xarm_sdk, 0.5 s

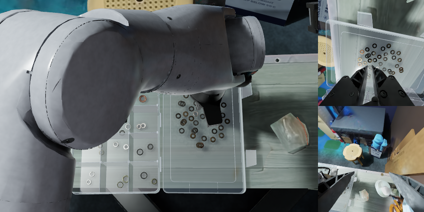R 457 -193 276, 54 9 -84, 15 -99 0, 82. L 391 18 32, 0 16 -99, -98 -21 -3, 9. Camera 149 5 843, 28 10 -96, 3 -99 -10
right.set_servo_cartesian([456.7, -193.0, 275.8, -179.8, -33.3, 8.6])
right.set_gripper_position(845)
left.set_servo_cartesian([391.4, 18.4, 31.8, -178.1, 8.9, -77.7])
left.set_gripper_position(91)

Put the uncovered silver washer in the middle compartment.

left.set_servo_cartesian([384.1, 16.3, 41.3, -179.0, 9.0, -82.6])
left.set_gripper_position(245)
